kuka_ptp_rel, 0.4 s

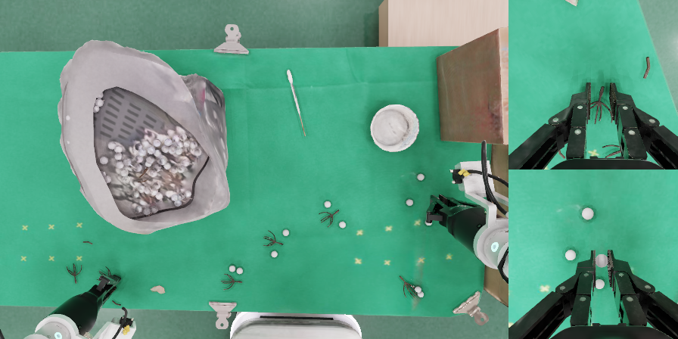R joints -83 73 92 43 -104 -70 115, 487 -205 60, 10 0 -99, 8 -100 1, 13. L joints 87 -29 -63 -59 71 45 36, 266 501 15, 0 0 -100, -89 46 0, 20. Camera 625 126 889, -10 6 -99, 2 -100 -6

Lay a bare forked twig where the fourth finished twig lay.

R: PTP_REL {A1 0.12, A2 0.04, A3 -0.04, A4 0.07, A5 -0.06, A6 -0.05, A7 0.11}
R: GRIP(0.0)
L: PTP_REL {A1 0.09, A2 -0.01, A3 -0.02, A4 -0.05, A5 -0.06, A6 -0.01, A7 0.04}
L: GRIP(0.0)
